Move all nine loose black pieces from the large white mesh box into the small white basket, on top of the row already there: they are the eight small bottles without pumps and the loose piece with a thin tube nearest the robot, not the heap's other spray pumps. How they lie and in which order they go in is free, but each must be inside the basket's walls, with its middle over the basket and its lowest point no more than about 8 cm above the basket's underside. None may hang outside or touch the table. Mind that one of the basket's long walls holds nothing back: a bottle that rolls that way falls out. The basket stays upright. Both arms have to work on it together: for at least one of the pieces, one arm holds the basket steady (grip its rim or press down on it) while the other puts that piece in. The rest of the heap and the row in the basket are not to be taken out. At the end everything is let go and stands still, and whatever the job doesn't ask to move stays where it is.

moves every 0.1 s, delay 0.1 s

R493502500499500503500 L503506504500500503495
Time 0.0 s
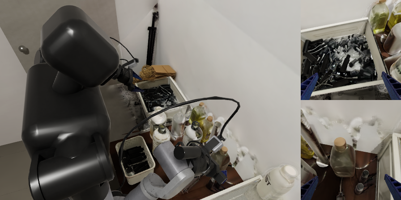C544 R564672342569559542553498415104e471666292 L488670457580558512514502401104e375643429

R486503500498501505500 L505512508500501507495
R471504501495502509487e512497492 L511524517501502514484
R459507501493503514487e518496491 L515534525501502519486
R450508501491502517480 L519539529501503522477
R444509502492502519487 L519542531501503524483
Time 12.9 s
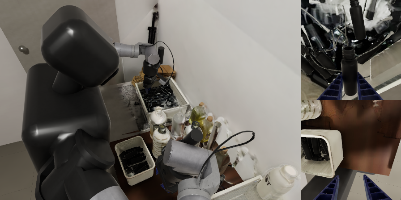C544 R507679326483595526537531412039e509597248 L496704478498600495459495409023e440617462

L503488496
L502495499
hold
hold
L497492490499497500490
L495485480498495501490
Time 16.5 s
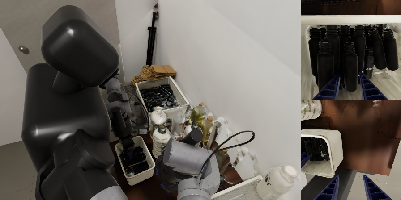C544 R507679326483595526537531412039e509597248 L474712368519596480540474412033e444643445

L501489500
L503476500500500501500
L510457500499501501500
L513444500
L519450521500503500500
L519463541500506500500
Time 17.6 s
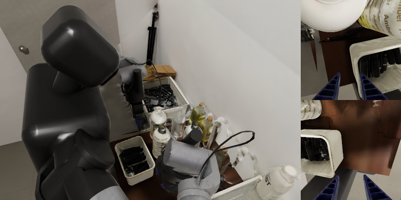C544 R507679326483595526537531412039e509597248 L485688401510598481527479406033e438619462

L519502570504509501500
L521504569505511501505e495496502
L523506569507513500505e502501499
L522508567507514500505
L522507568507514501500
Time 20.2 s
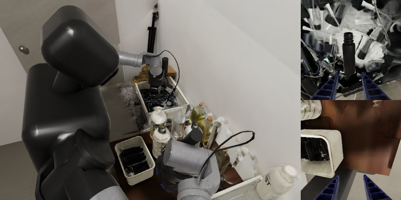C544 R507679326483595526537531412039e509597248 L506716467505600499479500402039e444625457

L499521501
L499517501
L499509502500500500471
L498503502500500500471
L499500502500500500483
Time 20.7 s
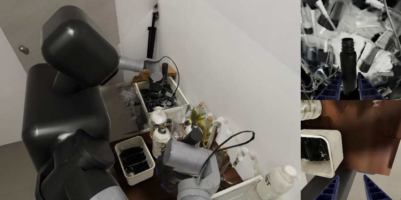C544 R507679326483595526537531412039e509597248 L506724467505600499479500402026e446629454

L500500501500500500489
L499492499500499500489
L498485496500499500489
L497472493
L496463490
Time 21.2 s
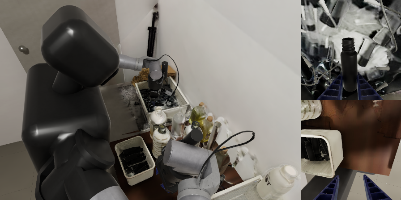C544 R507679326483595526537531412039e509597248 L505719466505600499480500402023e445627456

L497457489
L498457488
L499467491
L500477494e495495503
L499489497e497501501
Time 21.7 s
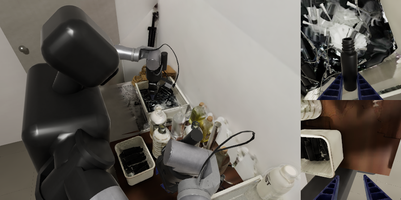C544 R507679326483595526537531412039e509597248 L504701461505600499479500402023e440619462

L500496499
hold
hold
hold
L495493491501498500490
L490486482501495500490
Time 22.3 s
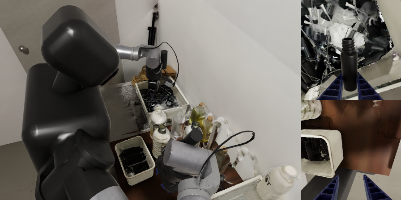C544 R507679326483595526537531412039e509597248 L503698460505600499480500402023e438619462

L482477467501492500490
L476471455501490500490
L471478445501489499490
L468487441501487499490
L465496438501487500490
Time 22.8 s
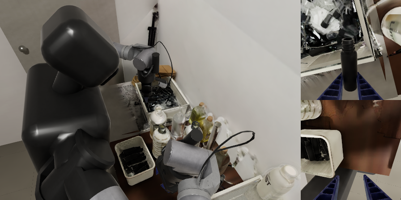C544 R507679326483595526537531412039e509597248 L492688440505600502502502400023e434616464

L467499438501487500490
L472501435501488501490e526512489
L478500433501490500490e541513481
L490499432501493500490
L498499431500494500490
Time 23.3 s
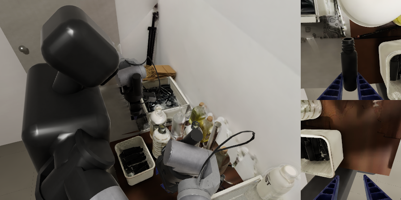C544 R507679326483595526537531412039e509597248 L478687407504600505527504404023e445623457

L504499430500494500490
L504500432501494500490e557501445
L503505435502494500490e548497443
L503509438502495500490
L499526458501497500490
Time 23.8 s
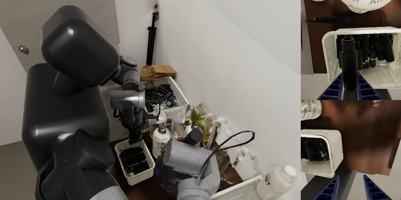C544 R507679326483595526537531412039e509597248 L479688371503600506539504408023e471629432

L495541478
L491546491e500505492
L491542493e503499494
L495533500
L493526502
